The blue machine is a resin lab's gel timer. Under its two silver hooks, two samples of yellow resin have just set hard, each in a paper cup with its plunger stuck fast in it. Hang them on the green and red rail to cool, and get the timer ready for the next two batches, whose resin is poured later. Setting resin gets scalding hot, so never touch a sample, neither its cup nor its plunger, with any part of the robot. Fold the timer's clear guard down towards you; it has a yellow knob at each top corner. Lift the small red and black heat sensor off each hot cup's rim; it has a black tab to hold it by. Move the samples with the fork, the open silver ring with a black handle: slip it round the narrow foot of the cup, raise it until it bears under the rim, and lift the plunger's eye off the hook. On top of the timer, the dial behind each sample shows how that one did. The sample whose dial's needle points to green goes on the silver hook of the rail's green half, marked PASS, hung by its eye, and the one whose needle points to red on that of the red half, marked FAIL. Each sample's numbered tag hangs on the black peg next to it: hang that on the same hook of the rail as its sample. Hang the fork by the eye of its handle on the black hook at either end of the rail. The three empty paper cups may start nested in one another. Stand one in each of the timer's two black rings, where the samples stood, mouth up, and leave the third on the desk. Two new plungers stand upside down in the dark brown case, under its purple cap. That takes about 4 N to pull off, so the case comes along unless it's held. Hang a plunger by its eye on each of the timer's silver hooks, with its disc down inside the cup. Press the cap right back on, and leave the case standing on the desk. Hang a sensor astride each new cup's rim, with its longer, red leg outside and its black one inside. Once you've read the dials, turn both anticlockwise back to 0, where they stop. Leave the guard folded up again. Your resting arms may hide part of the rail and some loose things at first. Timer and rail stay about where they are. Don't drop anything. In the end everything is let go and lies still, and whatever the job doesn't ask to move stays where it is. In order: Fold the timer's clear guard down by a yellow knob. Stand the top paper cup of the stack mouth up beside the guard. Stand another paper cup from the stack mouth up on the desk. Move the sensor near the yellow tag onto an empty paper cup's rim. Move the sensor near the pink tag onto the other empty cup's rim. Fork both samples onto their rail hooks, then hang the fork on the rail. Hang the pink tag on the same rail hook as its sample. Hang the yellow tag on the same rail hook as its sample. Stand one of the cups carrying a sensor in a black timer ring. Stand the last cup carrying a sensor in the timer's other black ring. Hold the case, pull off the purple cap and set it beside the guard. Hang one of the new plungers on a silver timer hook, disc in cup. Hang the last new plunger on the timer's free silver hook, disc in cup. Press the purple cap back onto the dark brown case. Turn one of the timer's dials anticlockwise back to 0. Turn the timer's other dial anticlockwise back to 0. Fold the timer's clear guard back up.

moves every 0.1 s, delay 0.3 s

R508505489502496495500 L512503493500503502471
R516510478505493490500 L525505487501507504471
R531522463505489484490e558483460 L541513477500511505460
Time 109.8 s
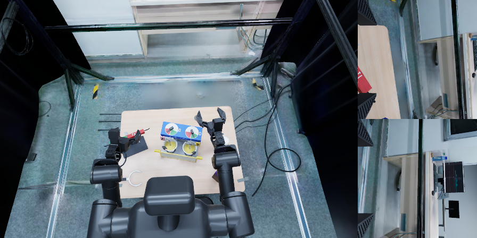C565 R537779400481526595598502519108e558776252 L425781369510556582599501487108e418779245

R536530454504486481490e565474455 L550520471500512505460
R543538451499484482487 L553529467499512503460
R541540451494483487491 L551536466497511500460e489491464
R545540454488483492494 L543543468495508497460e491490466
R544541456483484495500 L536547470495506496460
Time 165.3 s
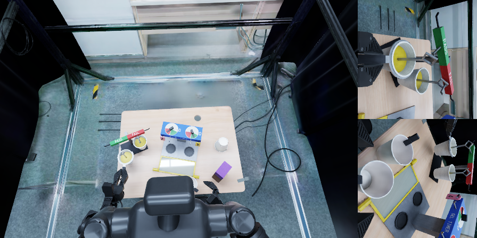C565 R516814290441557557570500572106e590724194 L414812315504553585600500496017e389735189

hold
L496500509
L492501518
L489498525
L489499526
L489499525
L490499524
L494506514
L498512506
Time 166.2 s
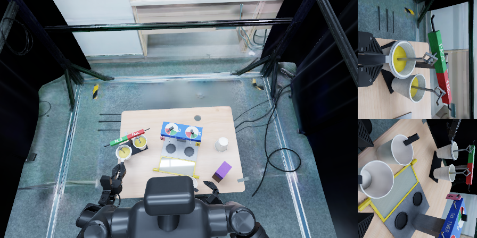C565 R516814290441557557570500572106e590724194 L410813323503554584600499496017e387739194

L501523500
L501528500e511517504
L500537498498500500490e513520506
L500541498497500500490
L500537499497501500490
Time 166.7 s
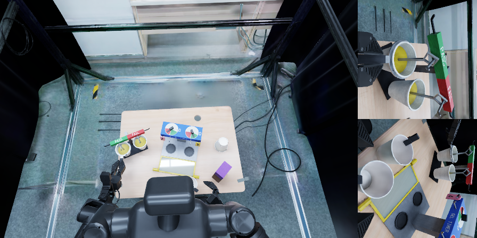C565 R516814290441557557570500572106e590724194 L408818329503552585600500496017e386745199

L500533499
L500520499
L501509498
L501502499
L501502499
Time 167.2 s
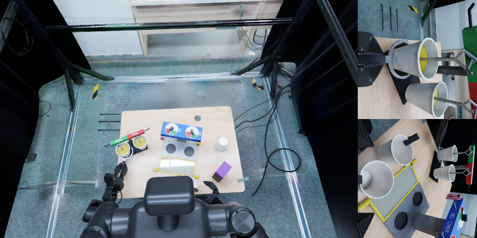C565 R516814290441557557570500572106e590724194 L407834328504555584600500495017e391753202

L501502499
L501502499
L501502499
hold
hold
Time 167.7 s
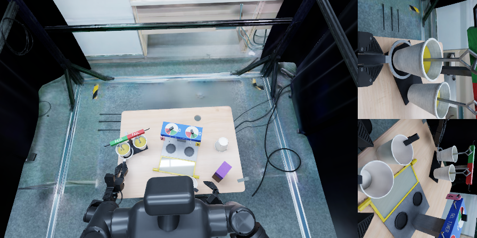C565 R516814290441557557570500572106e590724194 L407835328504555583600500495017e391754202

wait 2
L499500488
L498500476
L498501466
L498500464
L496495458499498498490
L495491452498497496490
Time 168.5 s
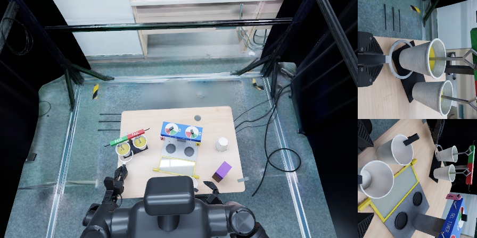C565 R516814290441557557570500572106e590724194 L407835322504555584600500495017e392751199

L490486468496492486490
L484481488495487477490e504479484
L482475504496486475490e503485490
L482477507496486475490
L483478510495485476490
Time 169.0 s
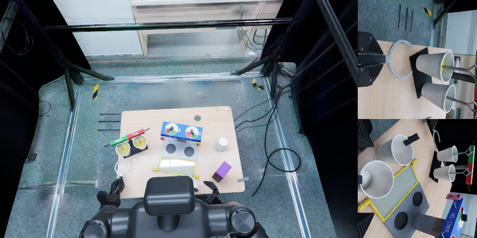C565 R516814290441557557570500572106e590724194 L405831305506558581599484504016e393739189

L483480510494485476490
L484480513493485477490
L483482514492484478490
L485484517491484479490
L485486519489484480490
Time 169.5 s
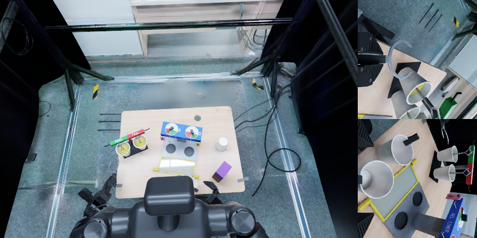C565 R516814290441557557570500572106e590724194 L397822308512562578575443534016e392734187

L486487522488484480490
L487488523487484481490e492519517
L487489523486483483490e495524520
L488488525487482483490
L490487525486481484490
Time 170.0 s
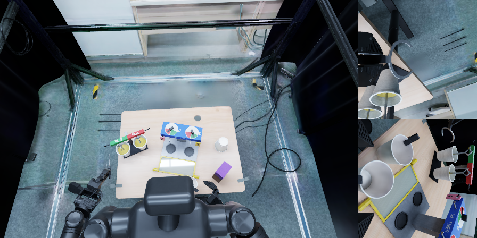C565 R516814290441557557570500572106e590724194 L390816315516573567532432566016e387736192

L491487525485480485490
L495486527486480485490
L496486527486480486490
L496485526485479487490
L497484526485479487490
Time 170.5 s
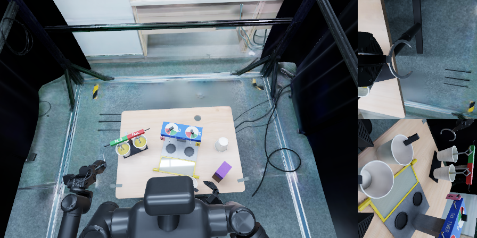C565 R516814290441557557570500572106e590724194 L383813325518585550484452586016e383748206

L497485527485480487490
L496486526485479488490
L496488521488484492490e476482553
L498491516491489494490e479478539
L496496507495494498490
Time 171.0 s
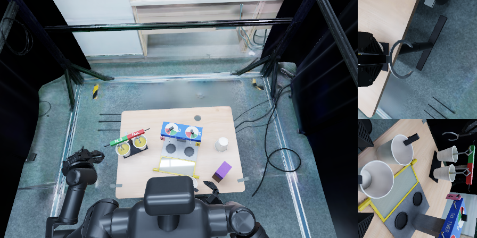C565 R516814290441557557570500572106e590724194 L381807336524592532443487581016e376756232

L499498503
hold
hold
hold
hold
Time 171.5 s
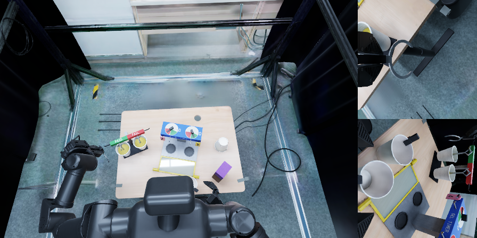C565 R516814290441557557570500572106e590724194 L380804341527593526431500573016e370751248

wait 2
L506502502
L513504505501500499490
L514506507
L513507506e500500504
L511507506503500498490e502502499
L509506505504501496490
L510507504505500495490
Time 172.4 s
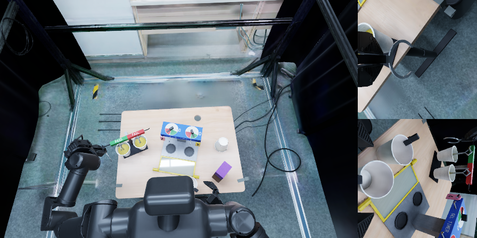C565 R516814290441557557570500572106e590724194 L384806342528593526431500572016e371753249

L509507505505499495490
L507504502503500497490
hold
hold
hold
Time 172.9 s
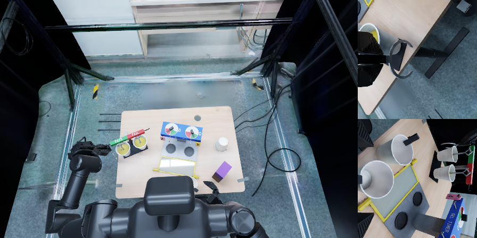C565 R516814290441557557570500572106e590724194 L389809345534589532432500573017e374756246

hold
L500500500500500500529
L500500500500500500529
L500500500500500500526
L500500500500500500511
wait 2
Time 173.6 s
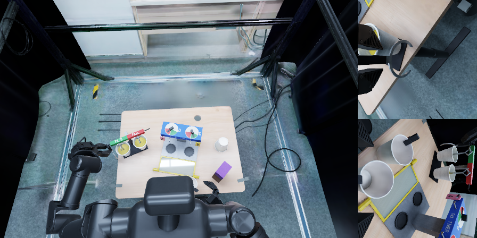C565 R516814290441557557570500572106e590724194 L389809345534588533432499573038e374756246

hold
hold
L493493492501501501500
L486486483503502502500
L495495480511509508500
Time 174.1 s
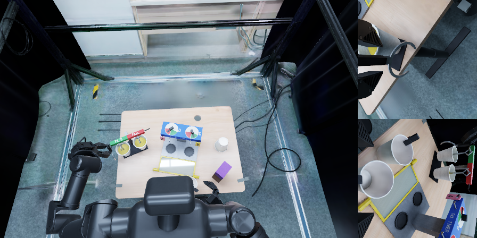C565 R516814290441557557570500572106e590724194 L389809345534588533432499573044e375756244

L508507480518515513500
L520517477519517513500
L520518479519516514500e528499438
L523517482519516515500e524493447
L525516484518517515500
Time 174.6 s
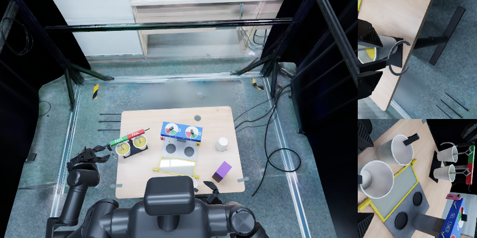C565 R516814290441557557570500572106e590724194 L389808339527583548449470580044e379755225

L528513487517517516500
L530512490516516517500
L535508495515516518500
L537505498514517519500
L540501503514516520500
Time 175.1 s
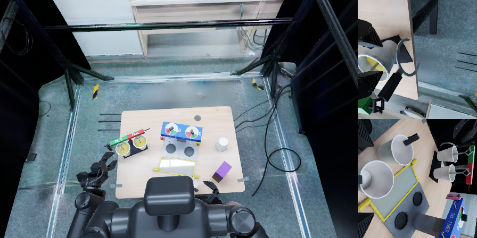C565 R516814290441557557570500572106e590724194 L400812335520570568484434573044e386752205

L541499506514515521500e510511502
L544495510514515521500e514516505
L544493512513514521500
L543493513513514522500
L543494513514514522500
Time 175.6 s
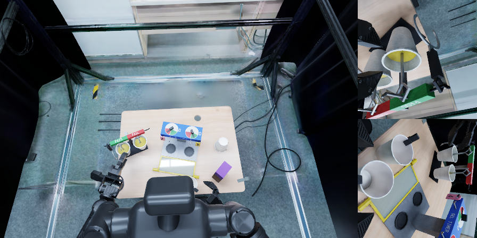C565 R516814290441557557570500572106e590724194 L417812337516557581533420550044e388752204

L541496512513514522500
L541497512513514522500
L540498512513515523500
L539500511512514523500
L538501511512514523500e509514518
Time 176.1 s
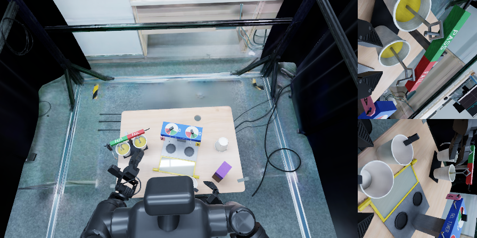C565 R516814290441557557570500572106e590724194 L438808343516542589574435517044e393760210

L538501511512514523500e509514519
L536502510512514523500
L535502510513514523500
L528503507510511518500
L520503505506508513500
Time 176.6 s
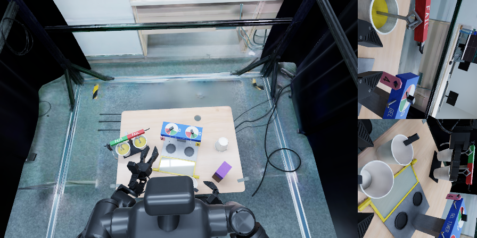C565 R516814290441557557570500572106e590724194 L459807350525529592596478481044e396767220

L510502503503504507500
L503501501
hold
hold
hold
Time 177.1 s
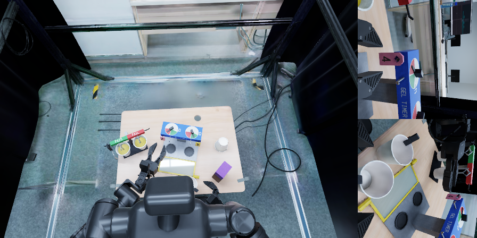C565 R516814290441557557570500572106e590724194 L467808352531524592595500468044e396770227

L502503507
L504504514
L507504519
L507505519
L507504518
L506504516
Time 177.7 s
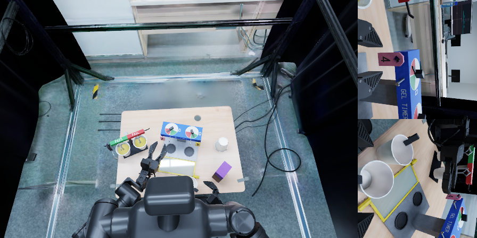C565 R516814290441557557570500572106e590724194 L468809355531524592595500468044e398771229

L504502510500500499473
L502501504500500500473
L501500501500501500479
L501500500500501500490
L501500500499500500490
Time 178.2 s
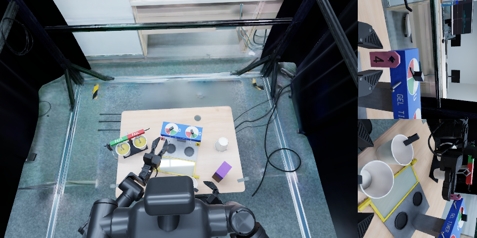C565 R516814290441557557570500572106e590724194 L471811362531524592595500468033e402774235

L500501500499500500490
hold
hold
hold
L499500497494500501490
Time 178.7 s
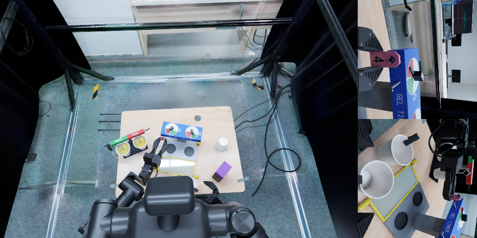C565 R516814290441557557570500572106e590724194 L471810363531525592595500468028e402774235

L499500494489500502490
L499498492486501502490
L499498491485501502490
L498496490491501502490
L498494489496500501490
L497492488
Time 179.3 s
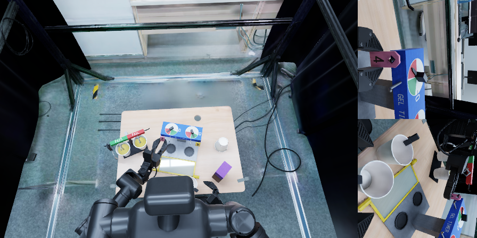C565 R516814290441557557570500572106e590724194 L470811361530540586595496468028e399773235

L498488487
L491485478498496500490
L484482469496493500490
L473487478496483500490
L463493491496474499490e533506468
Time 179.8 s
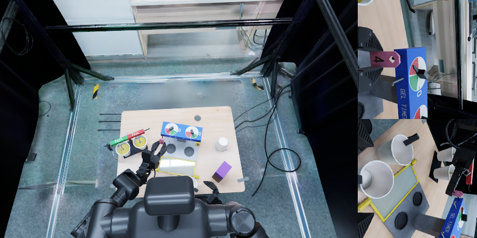C565 R516814290441557557570500572106e590724194 L469807354529547584595496469028e397771232

L458497494496471498490e542508470
L451498494496471499490
L459499494497478500490
L469498495498484500490
L483499497499491500490
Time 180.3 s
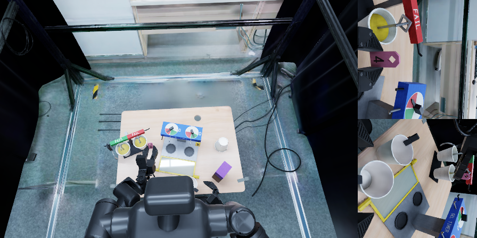C565 R516814290441557557570500572106e590724194 L451803347497553585600494508028e405771218

L495499499
Le496500501
Le496500502
hold
hold
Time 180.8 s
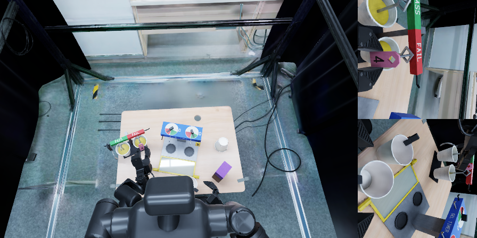C565 R516814290441557557570500572106e590724194 L441803345481555581596494527028e412771215

hold
L498501504
L496502509500500501490
L495503511
L496504511
L496506510501499500490e492502510
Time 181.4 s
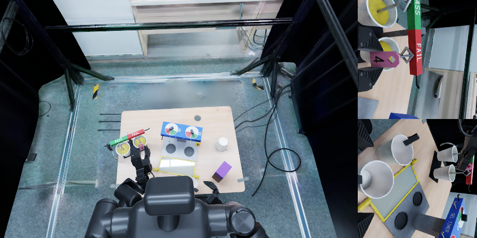C565 R516814290441557557570500572106e590724194 L441803346480555581596495527028e411772216

L496506509502499501490e490501510
L496505509506500503490
L497504509509500504490
L498506505509501504490
L499506503509501504490
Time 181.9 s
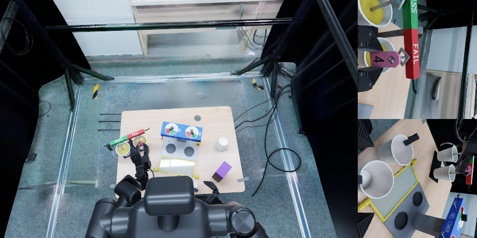C565 R516814290441557557570500572106e590724194 L438805351478552583596496528028e409773220

L500506500504500503490
L502506498
hold
hold
hold
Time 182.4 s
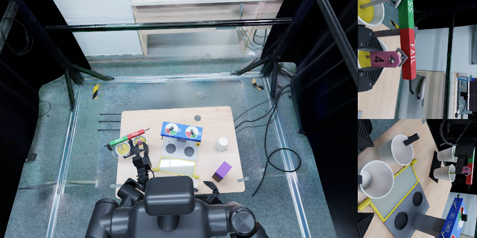C565 R516814290441557557570500572106e590724194 L437807353476539589596498527028e408772220

L500499501500500500515
L500499501500500500515
L500499500501500500512
L500499500501500500505
hold
hold
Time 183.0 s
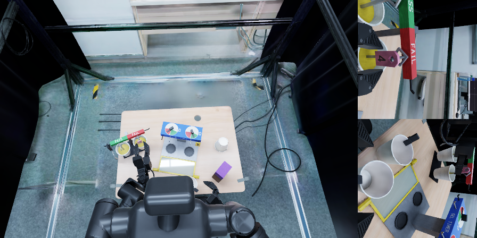C565 R516814290441557557570500572106e590724194 L437806354476539589596498527038e408773220

hold
hold
L504496488
L507491477
L526492476501506499500
L544495482502512500500
